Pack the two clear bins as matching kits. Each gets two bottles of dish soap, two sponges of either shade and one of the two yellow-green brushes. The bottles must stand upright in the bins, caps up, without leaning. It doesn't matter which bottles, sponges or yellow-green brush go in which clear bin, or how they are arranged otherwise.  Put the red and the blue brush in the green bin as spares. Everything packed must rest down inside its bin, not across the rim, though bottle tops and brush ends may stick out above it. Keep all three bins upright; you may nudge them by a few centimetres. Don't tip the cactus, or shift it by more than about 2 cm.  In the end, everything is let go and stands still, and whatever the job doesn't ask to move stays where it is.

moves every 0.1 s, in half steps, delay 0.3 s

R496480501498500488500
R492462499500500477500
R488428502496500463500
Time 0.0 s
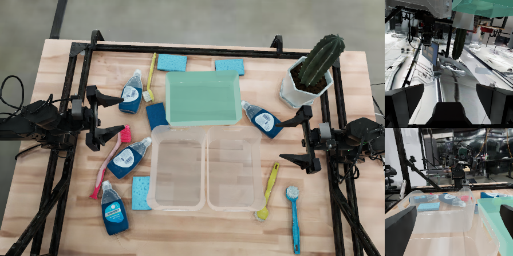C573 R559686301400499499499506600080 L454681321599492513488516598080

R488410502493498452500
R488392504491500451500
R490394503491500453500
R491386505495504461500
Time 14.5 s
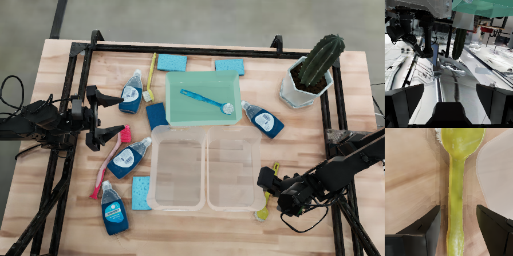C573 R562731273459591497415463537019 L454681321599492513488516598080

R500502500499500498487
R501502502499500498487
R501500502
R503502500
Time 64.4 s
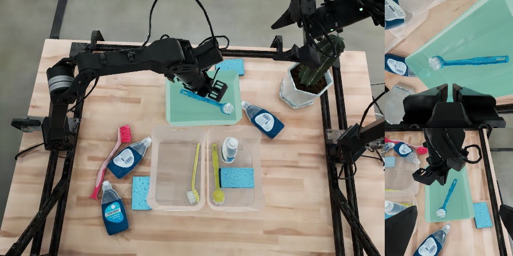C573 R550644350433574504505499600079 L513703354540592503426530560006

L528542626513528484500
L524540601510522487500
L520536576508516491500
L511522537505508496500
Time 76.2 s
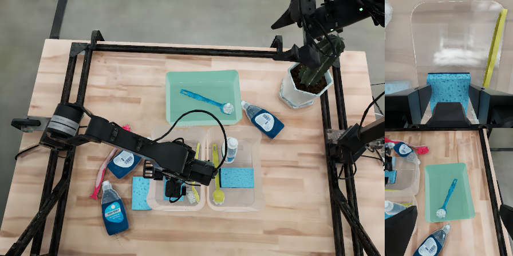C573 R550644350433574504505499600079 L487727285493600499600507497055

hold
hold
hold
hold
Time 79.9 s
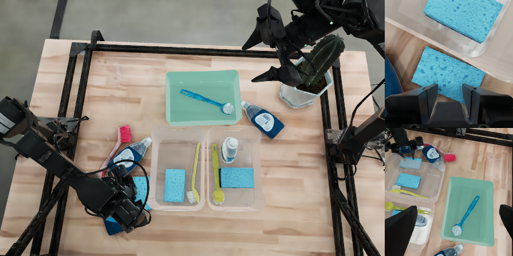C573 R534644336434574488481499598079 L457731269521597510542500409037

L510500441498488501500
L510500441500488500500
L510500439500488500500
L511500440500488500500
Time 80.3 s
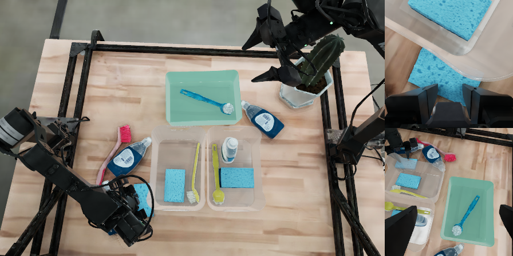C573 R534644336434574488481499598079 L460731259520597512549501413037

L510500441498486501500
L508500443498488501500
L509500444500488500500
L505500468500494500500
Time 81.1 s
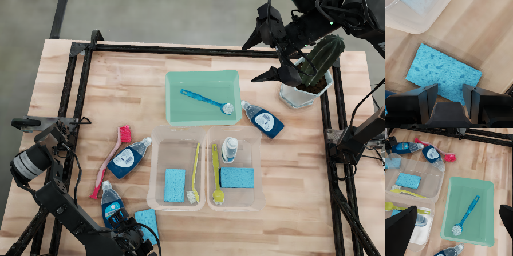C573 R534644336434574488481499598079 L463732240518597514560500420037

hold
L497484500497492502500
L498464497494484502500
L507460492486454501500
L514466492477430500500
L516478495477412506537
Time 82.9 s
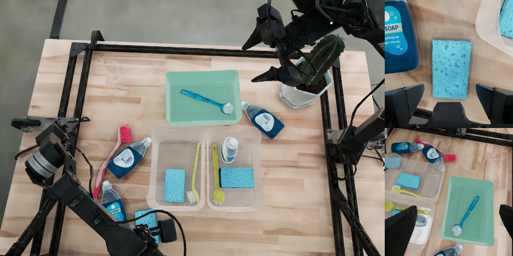C573 R534644336434574488481499598079 L467726241497600504597502524079

L502536506511506501500
L501540504508504501500
L500532503
L500516500500500500460
L500506500500500500460
L498500501501500502460
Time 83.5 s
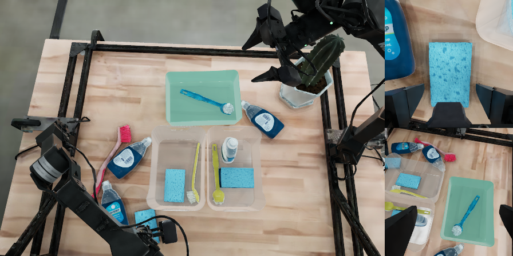C573 R534644336434574488481499598079 L467732241497600508598502521079

L498500501501500502460
L500502500500500500460
L500500500500500500460
hold
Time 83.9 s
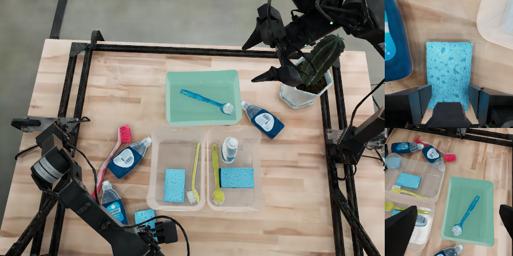C573 R534644336434574488481499598079 L467733241496600509598502521052

hold
hold
hold
hold
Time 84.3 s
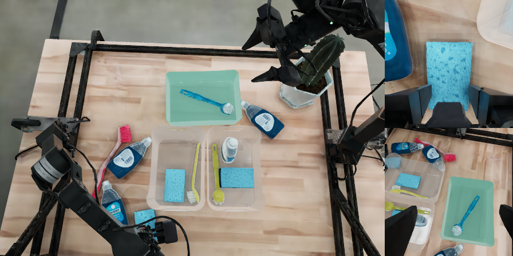C573 R534644336434574488481499598079 L467733241496600509598502521052

L496474498499500496490
L493446495498500494490
L480434498492500486490
L470434504488502482490
L458430531485502478490
L451420557484500477490
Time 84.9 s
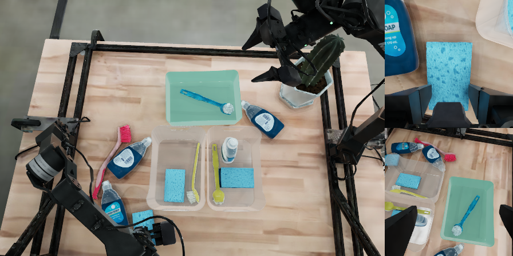C573 R534644336434574488481499598079 L465724241500600506598499521052

L470422572489504486490
L493426569495508494490
L538436567502516503490
L567446565507520512490
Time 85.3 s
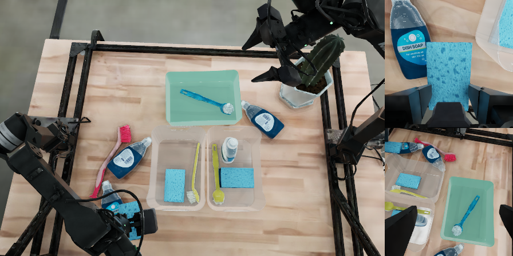C573 R534644336434574488481499598079 L457709249515599496597486521052

L597472564502518516490
L607494564498516517490
L602512557495512517490
L591516553494510515490
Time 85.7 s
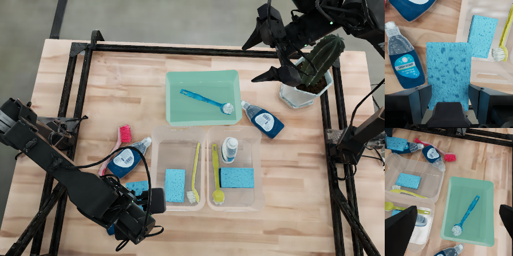C573 R534644336434574488481499598079 L469698262508600497599493508052

L558518538497506515490
L532520528501504514490
L510512513503504508490
L502504503
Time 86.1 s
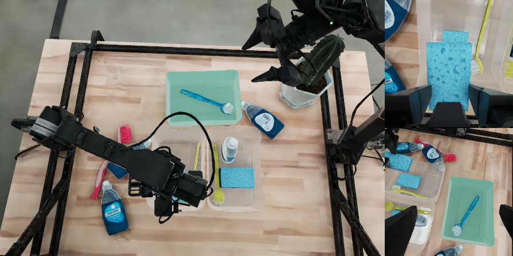C573 R534644336434574488481499598079 L487701273497600492600504502052

hold
hold
hold
hold
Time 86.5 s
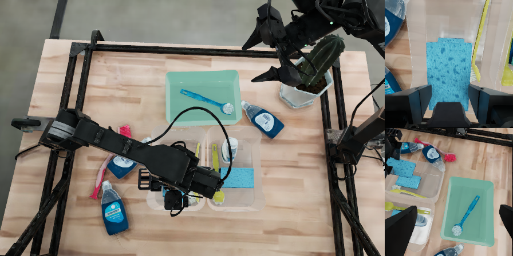C573 R534644336434574488481499598079 L488703275493600493600508501052

L498524501
L499548498501498502490
L496568498
L498572497
L496572495
L498566497
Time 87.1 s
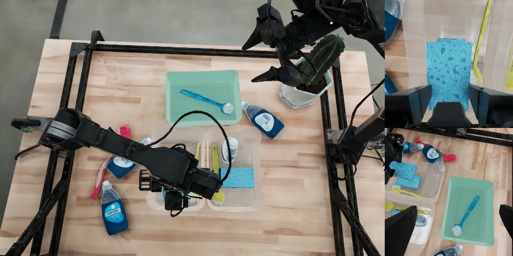C573 R534644336434574488481499598079 L488711274492599494600508502052

L496550498
L497532500
L499516498500500500520
L499506498500500500520
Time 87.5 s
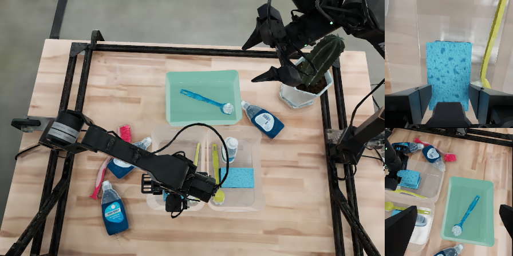C573 R534644336434574488481499598079 L487724274492600494600508501052

L500502500498500501518
hold
hold
hold
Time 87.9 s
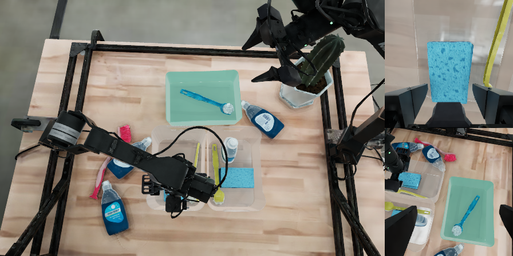C573 R534644336434574488481499598079 L487725274492599494600508502071

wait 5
L498472501500494500500
L500442503500486500500
L492424503494458502500
L487424503491432505500
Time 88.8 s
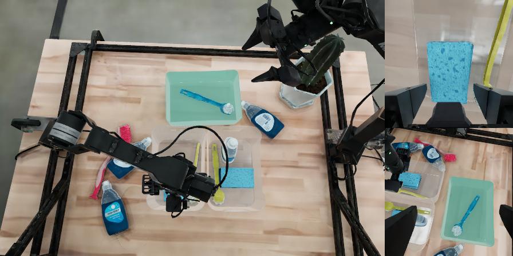C573 R534644336434574488481499598079 L487724274492599493600508502072

L476440501489414509500
L467454500489408512500
L457468501491406515500
L453476502492404516500
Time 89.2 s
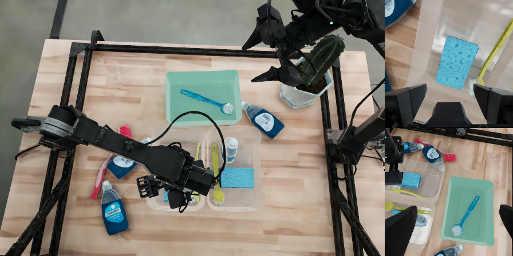C573 R534644336434574488481499598079 L485710275493599486590512542072

L446484499492406519500
L445488498491408520500
L445494495489408524500
L445498495487410528500
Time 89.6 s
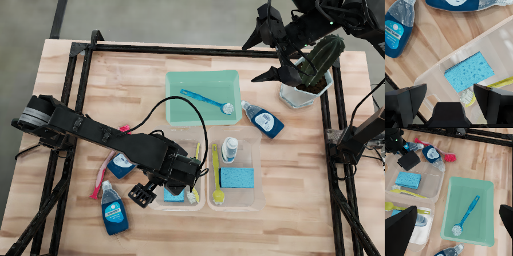C573 R534644336434574488481499598079 L475704276495597477543523587072

L445504492485410532506
L445506492485412535506
L450510491487412538506
L453512492490412541500
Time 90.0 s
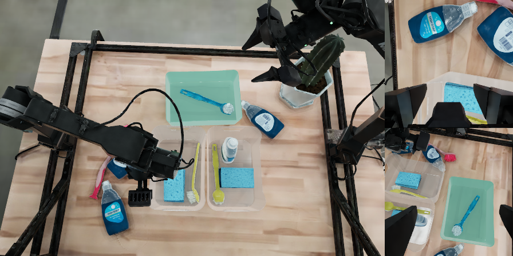C573 R534644336434574488481499598079 L464704275494594467479532593074

L458516492495410539500
L462520494500410541500
L464522493500410541500
L461522493500412541500
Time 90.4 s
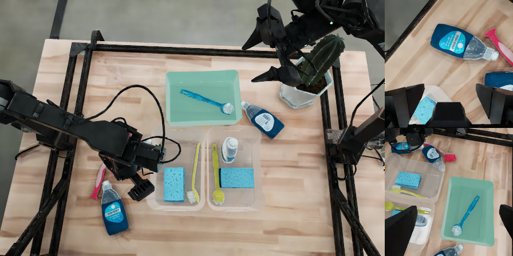C573 R534644335434574488481499598079 L453706274493590457422522558079

L456522489496414544500
L451522490495414545500
L460518491494432538500
L469512494495448529500
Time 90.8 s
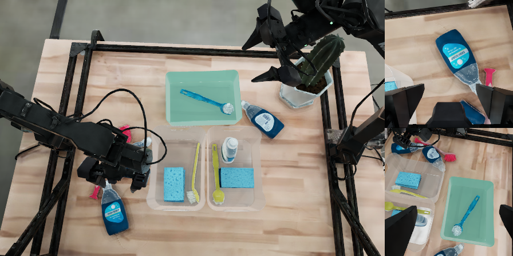C573 R534644335434574488481499598079 L445710272495589454400495501079

L485506497498474514500
L494502499499490506500
hold
hold
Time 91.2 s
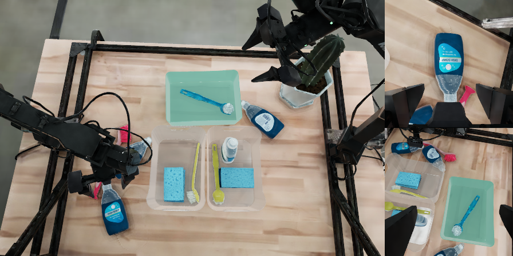C573 R534644335434574488481499598079 L438713270495586450411474463079

hold
hold
L495526494
L492554486
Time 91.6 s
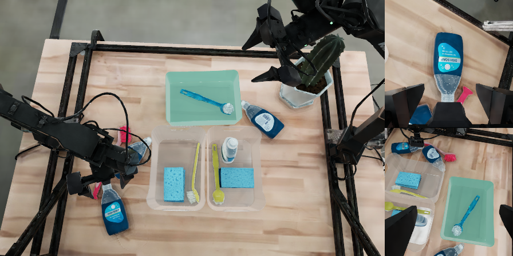C573 R534644335434574488481499598079 L438713270495586450410474464079

L486570483
L486572486
L487556490
L492538493
L498522494502502499481
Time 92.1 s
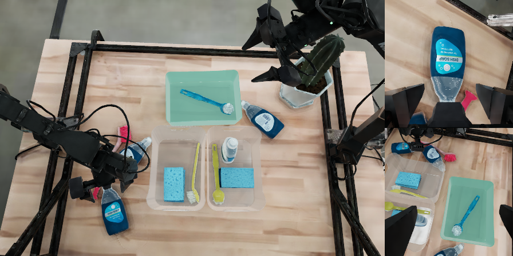C573 R534644335434574488481499598079 L435725267495586449410474465079

L498516494500502500481
L499508496500500500460
L499504498500498500460
L500500500500500500460
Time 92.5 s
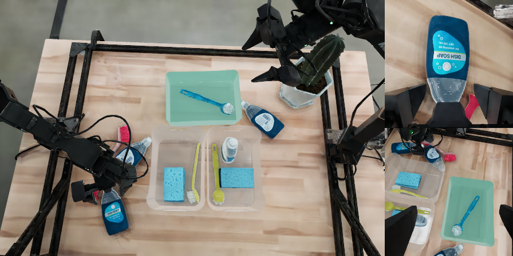C573 R534644335434574488481499598079 L434730266495586450410475465062

L500500500500500500460
L500500500500500500460
hold
hold
